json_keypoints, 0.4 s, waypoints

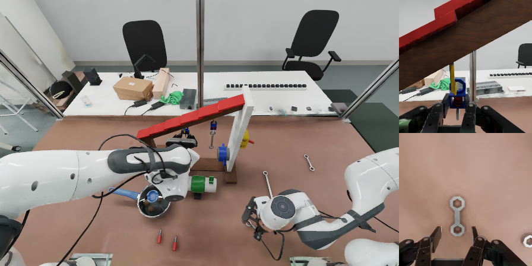R 184 -289 40, -4 -5 -100, 81 -59 0, 53. L 574 76 306, 99 -4 -16, -4 -100 -2, 28. Camera 69 1 930, 63 0 -78, 0 -100 0
{"right": {"points": [189.2, -282.9, 160.0, 155.1, -267.6, 40.3, 213.8, -310.4, 40.2]}, "left": {"points": [456.2, 81.2, 325.6, 573.4, 52.6, 305.7, 575.5, 100.2, 306.6]}}

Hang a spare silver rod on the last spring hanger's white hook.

{"right": {"points": [190.0, -283.1, 159.9, 155.7, -268.4, 40.2, 214.9, -310.8, 40.2]}, "left": {"points": [450.1, 81.5, 338.5, 568.7, 68.4, 322.3, 569.3, 88.4, 322.3]}}
